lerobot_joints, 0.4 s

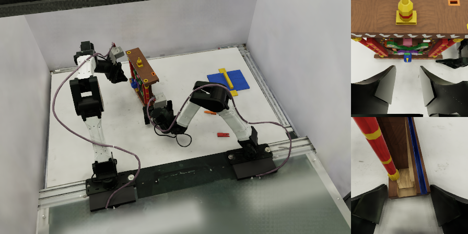R joints 62 126 56 44 51 23, 333 55 22, 96 13 -27, 12 -99 -3, 83. L joints 0 113 100 -52 60 62, 439 176 200, 21 -86 -46, -97 -24 0, 46. Camera -595 162 1148, 61 -14 -78, -22 -98 0
{"right_j1.pos": 62.3, "right_j2.pos": 126.3, "right_j3.pos": 56.4, "right_j4.pos": 44.4, "right_j5.pos": 51.5, "right_j6.pos": 22.7, "right_grip.pos": 97, "left_j1.pos": -0.3, "left_j2.pos": 113.4, "left_j3.pos": 100.3, "left_j4.pos": -52.2, "left_j5.pos": 59.8, "left_j6.pos": 61.7, "left_grip.pos": 54}

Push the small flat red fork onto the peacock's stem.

{"right_j1.pos": 61.9, "right_j2.pos": 126.1, "right_j3.pos": 55.7, "right_j4.pos": 44.6, "right_j5.pos": 51.1, "right_j6.pos": 21.8, "right_grip.pos": 100, "left_j1.pos": -0.3, "left_j2.pos": 113.4, "left_j3.pos": 100.3, "left_j4.pos": -52.2, "left_j5.pos": 59.8, "left_j6.pos": 61.7, "left_grip.pos": 54}
